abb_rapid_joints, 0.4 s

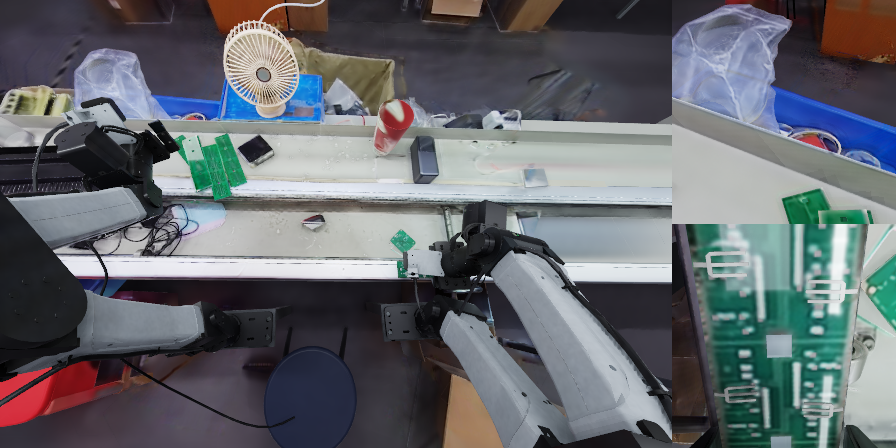R joints -18 60 24 -53 0 -105, 118 -269 11, 1 -1 -100, 100 -5 1, 48. L joints 24 98 41 41 0 0, 433 424 144, 88 39 -26, 40 -91 0, 98. Camera 63 -1 559, 31 -4 -95, -4 -100 3
T_ROB_R: MoveAbsJ [-17.8,60.2,24.1,-53.3,0.5,-105.0], vmax, fine, tool0;
T_ROB_R: g_MoveTo 47.9;
T_ROB_L: MoveAbsJ [24.0,98.1,41.2,41.4,0.4,0.0], vmax, fine, tool0;
T_ROB_L: g_MoveTo 97.5;

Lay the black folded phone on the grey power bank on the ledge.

T_ROB_R: MoveAbsJ [-17.8,60.1,24.0,-53.2,0.5,-104.8], vmax, fine, tool0;
T_ROB_R: g_MoveTo 64.1;
T_ROB_L: MoveAbsJ [24.0,97.8,41.1,41.8,0.3,0.0], vmax, fine, tool0;
T_ROB_L: g_MoveTo 98.2;
